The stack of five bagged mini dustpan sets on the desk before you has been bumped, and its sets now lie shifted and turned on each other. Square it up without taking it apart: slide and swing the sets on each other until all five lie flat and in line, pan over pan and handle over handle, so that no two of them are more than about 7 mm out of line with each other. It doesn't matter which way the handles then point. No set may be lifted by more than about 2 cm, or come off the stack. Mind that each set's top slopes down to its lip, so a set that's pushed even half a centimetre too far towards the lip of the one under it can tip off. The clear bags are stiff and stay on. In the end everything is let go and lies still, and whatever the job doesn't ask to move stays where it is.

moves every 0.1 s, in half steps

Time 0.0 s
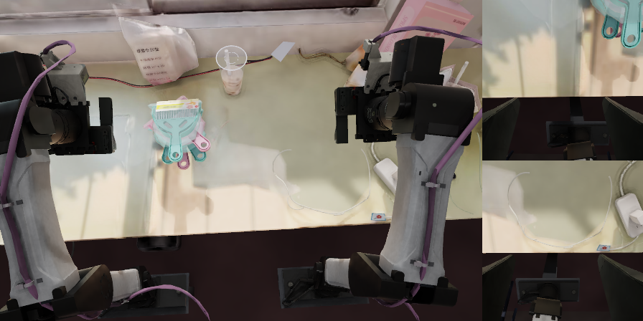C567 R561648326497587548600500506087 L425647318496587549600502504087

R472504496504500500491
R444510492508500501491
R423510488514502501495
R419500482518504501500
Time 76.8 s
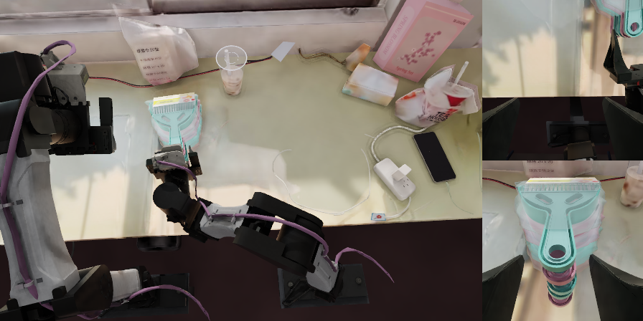C567 R458691337483505598598501517068 L425647318496587549600502504087

R499492516
R499494514
R501494514
R501494514
R501494514
R501494514
R501494514
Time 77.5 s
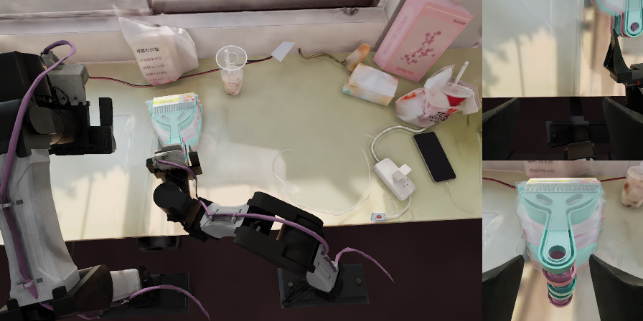C567 R458691338482505598598501518068 L425647318496587549600502504087

R499494512
R497494508
R496494506
R496494504
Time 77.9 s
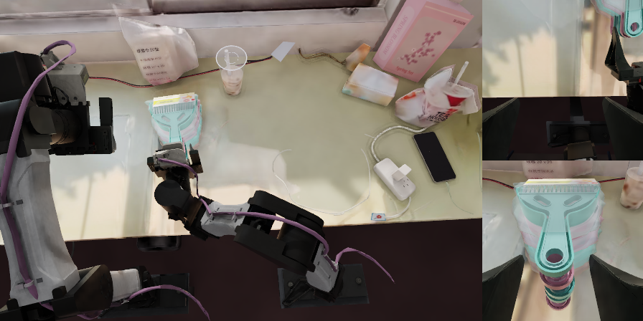C567 R458691338482505598598500518068 L425647318496587549600502504087

R496494504
R496494504
R496494504
R496494504
R496494504
R498496504
hold
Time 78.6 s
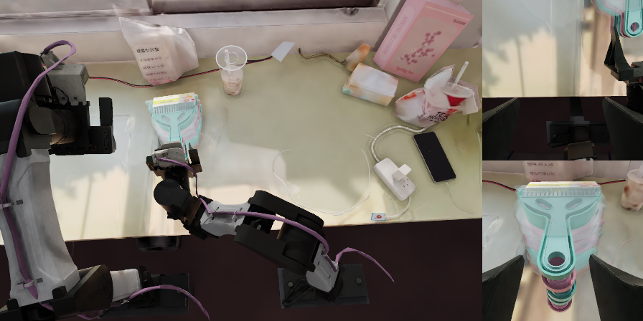C567 R458690339482504598598501518068 L425647318496587549600502504087

hold
hold
hold
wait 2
R500500500500500500460
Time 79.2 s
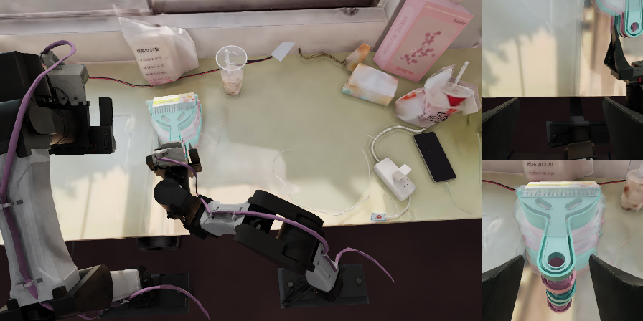C567 R458690339482504598598501518060 L425647318496587549600502504087

R500500500500500500460
R500500500500500500470
R500500500500500500485
R500500500500500500485
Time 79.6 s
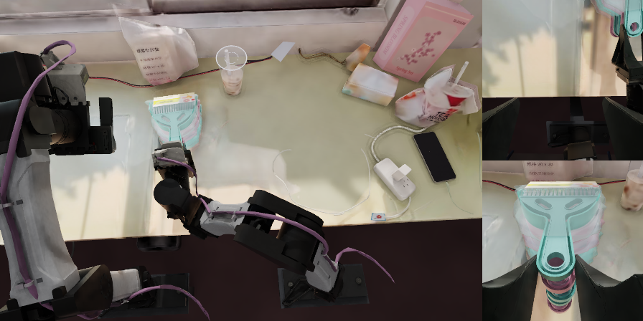C567 R458690339482504598598501518037 L425647318496587549600502504087

R500500500500500500485
R502492494
R505486488502498502490
R507488488
R507490486
R509494487
R509494487
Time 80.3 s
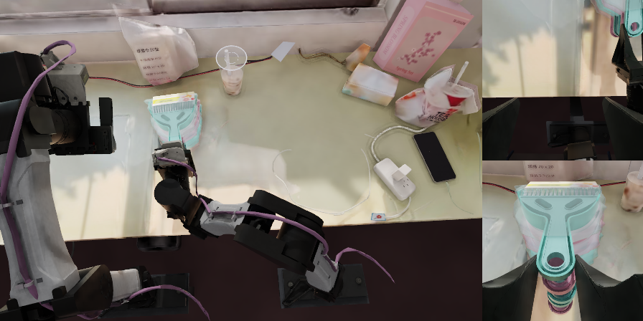C567 R457689339482503598598501518037 L425647318496587549600502504087

R509502489498498498490
R507506488
R503512490498498496490
R505512490
R505512490
R505512488
R505512488
R505512490
R505512490
R505512490
R505512490
R505512488
R505512490
R504508494
R504506494
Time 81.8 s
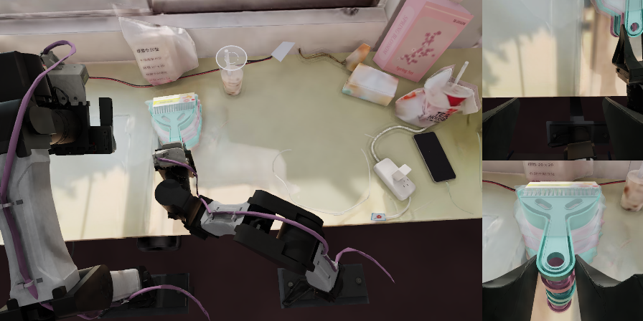C567 R458690339482504598598501518037 L425647318496587549600502504087

R504506494
R504506494
R504506496
R504506496
R504506496
R504506496
R504506496
R504506496
R504506496
R506502498498502498490
R506500498500504500490
R506498498
R508498499500506500490
R508498497500506500490
R508500497500506500490
R508500497500506500490
R510500497500506500490
R506498496500504500490
R502500496500502500490
R502500496
R502500496
R502500496
R502500496
R502498496
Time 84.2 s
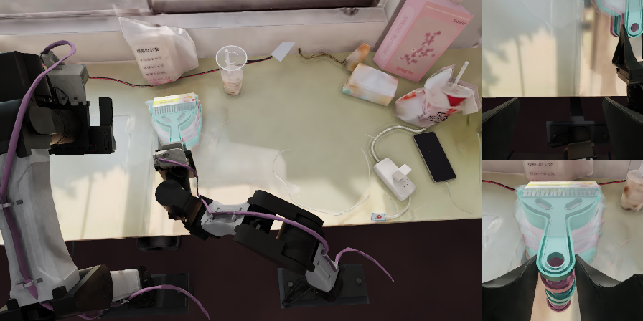C567 R458690339482504598598501518037 L425647318496587549600502504087

hold
hold
hold
hold
R502498500500500500532
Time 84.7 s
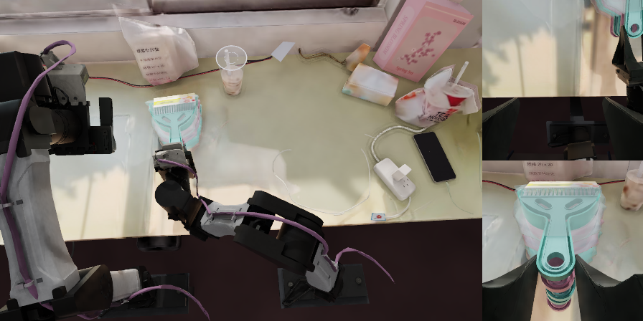C567 R458690338482504598598500518040 L425647318496587549600502504087

R502500500500500500532
R500496500500500500523
R496492502
R496492502
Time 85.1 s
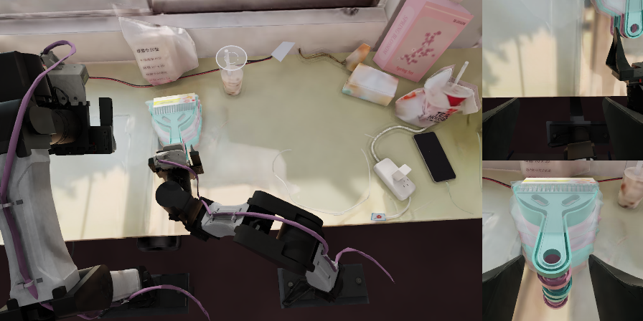C567 R459691338483505598599499517067 L425647318496587549600502504087

R494490502
R494490502
R496516500
R498544500500500500500
R498568500
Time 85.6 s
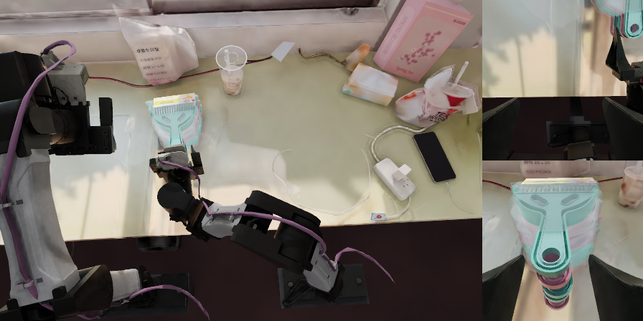C567 R459694338483503599599501517067 L425647318496587549600502504087

R498580500
R498566500
R496548502
R496534502
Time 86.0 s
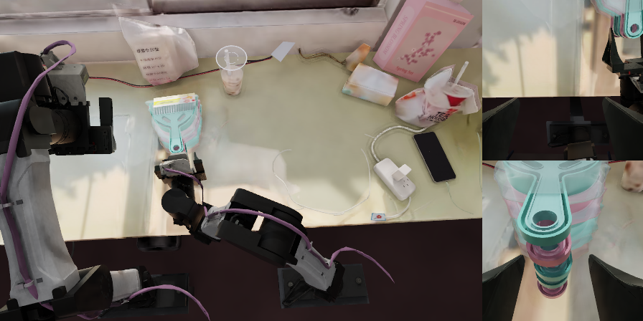C567 R460703338484504599599499516067 L425647318496587549600502504087

R496530502
R496528502
R496528502
R496528502
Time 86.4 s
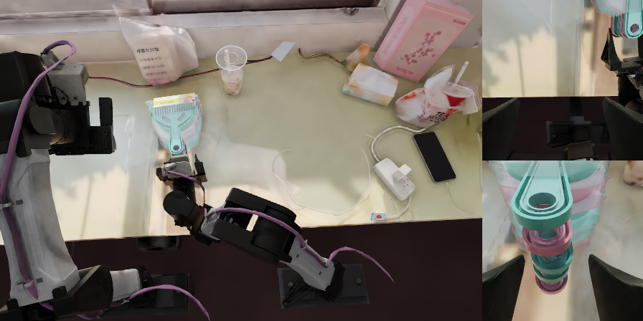C567 R460707338484504599599499516067 L425647318496587549600502504087

R496526502
R496522502
R494512502
R492504503502498502500
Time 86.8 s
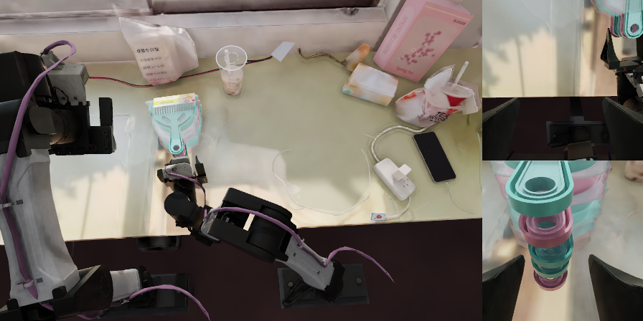C567 R460709338484505599599499516067 L425647318496587549600502504087

R492502503
R492504503
R494506502
R492506501
R492504501
R494506504
R494506502
R492504501
R494506502
R494506502
R492506501
R494506502
R494506502
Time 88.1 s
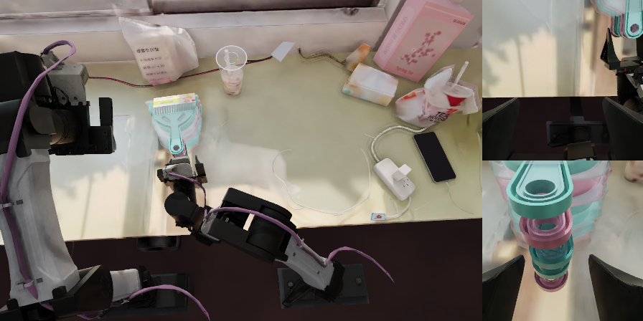C567 R460709338484504599599500516067 L425647318496587549600502504087

R492500503500498502480
R490496503502498502480
R490496503502498502484
R490496503502498502495
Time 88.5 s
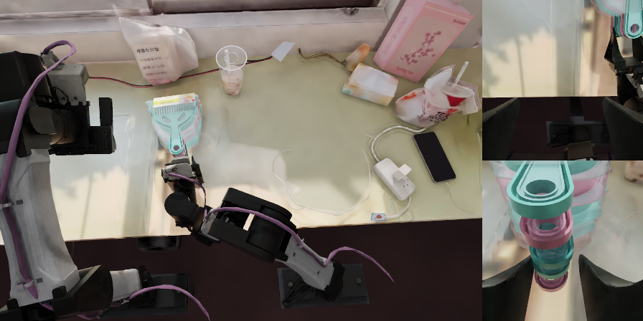C567 R460709338484504599599499516046 L425647318496587549600502504087

R490496503502498504493
R492496503502498504495
R492496503502498502478
R492496503500498502481
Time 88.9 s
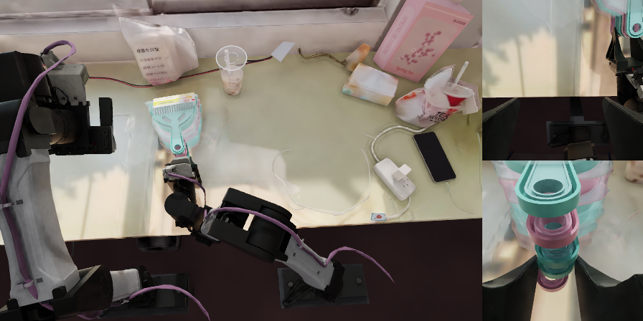C567 R460708338484504599599500516037 L425647318496587549600502504087

R492498503500498502485
R492496503500498502485
R492496503500498502485
R488496501
R486494499502496504490
R482494499502494504490
R480494497502494504490
R480494497502494504490
R480494497502494504490
R486496497
R490500497500496502490
R492500497
R492500499
R492498499
R492498499
R492498499
R492498499
R492498499
R492498499
R494498500
R494498500
R494498500
R494498500
R494498500
R494498500
R494498500
R494498500
R494498500
R494498500
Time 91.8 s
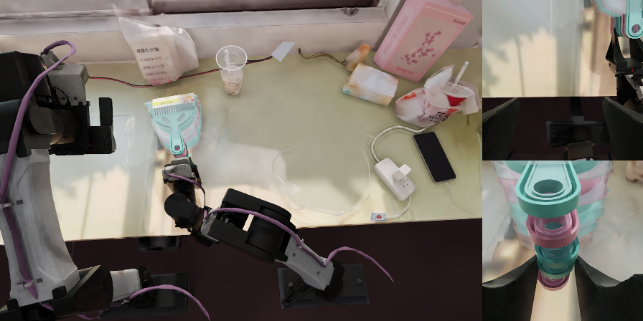C567 R459708337483504599599500517037 L425647318496587549600502504087

R494498500500498502532
R494498500500498502532
R498498502500500500523
R504498506
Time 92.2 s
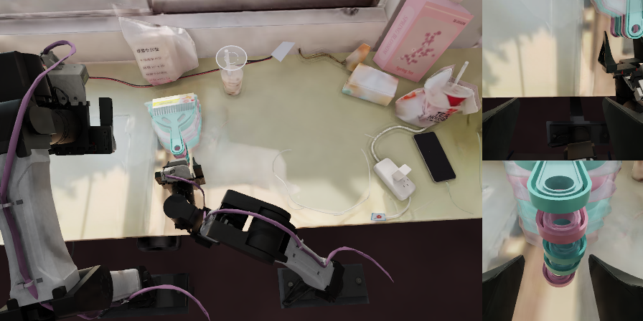C567 R458709336481504598598500519067 L425647318496587549600502504087

R505496508
R505496508
R513480489502506504511
R522464470504508506511
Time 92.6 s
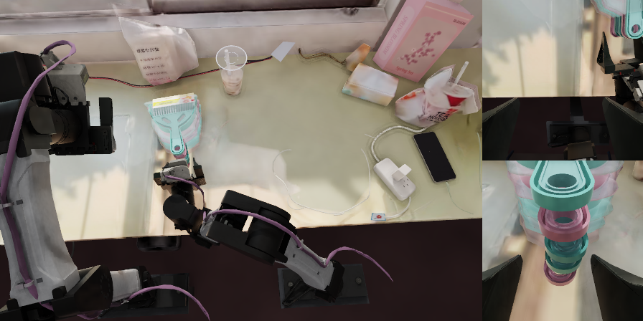C567 R457709335480504598598499520074 L425647318496587549600502504087

R528454450504508506506
R534444448504510506500
R535442459504512506500
R536456475502514506500
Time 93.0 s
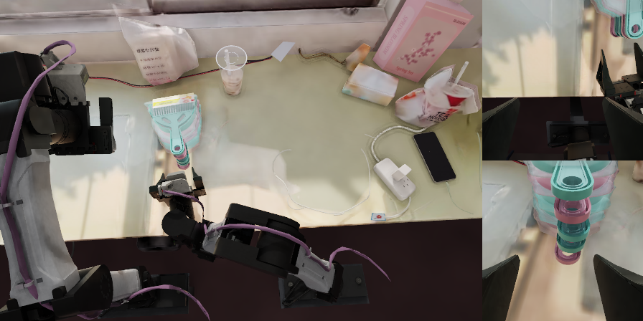C567 R457703325478503597597501522077 L425647318496587549600502504087

R536460481502514502500
R536456481502512502500
R533466488502512500500
R528482498500512500500
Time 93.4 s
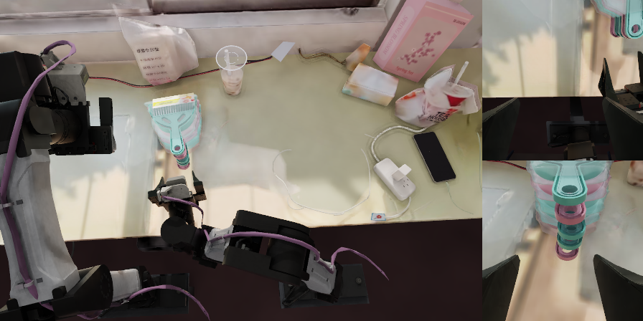C567 R458699322478503598598502522077 L425647318496587549600502504087

R528502506500512496500
R525504508500510498500
R523502508500510498500
R523502508500510498500
R523502508500510498500
R523502508500510498500
R523502508500510498500
R523502508500510498500
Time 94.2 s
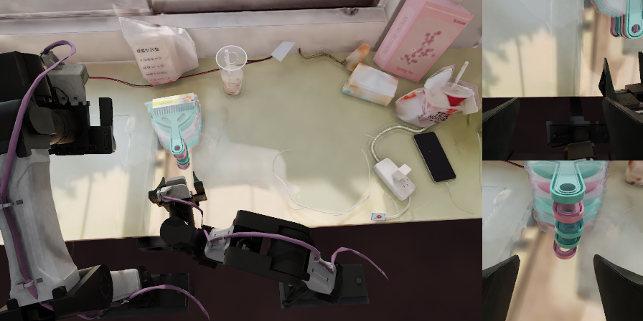C567 R459699322479503598598500521077 L425647318496587549600502504087

R523502508500510498500
R522502506500508498500
R518500505500506498500
R510498505
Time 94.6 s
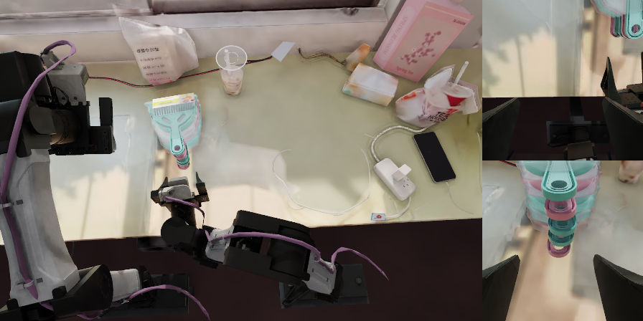C567 R461700322482504598598499518077 L425647318496587549600502504087

R508496505
R506496504
R506496504
R506496502
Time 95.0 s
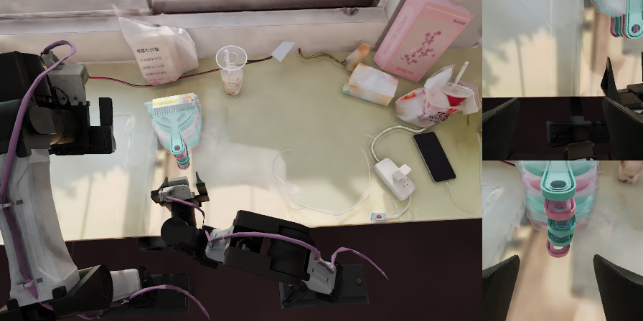C567 R461700322482504598598499518077 L425647318496587549600502504087

R506496502
R506496504
R506496504
R506496502
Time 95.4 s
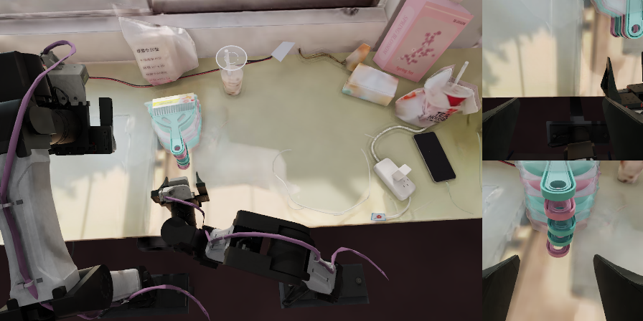C567 R461700322482504598598499518077 L425647318496587549600502504087

R504496502
R506496504
R506496504
R506496504
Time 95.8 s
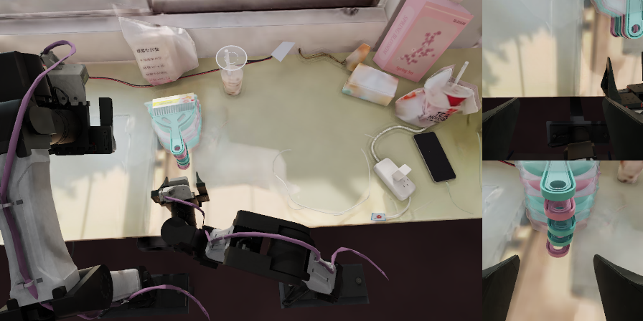C567 R461700322482504598598499518077 L425647318496587549600502504087

R504496502
R504496502
R504496502
R504496502
R504496502
R504496502
R504496502
R502496502
done
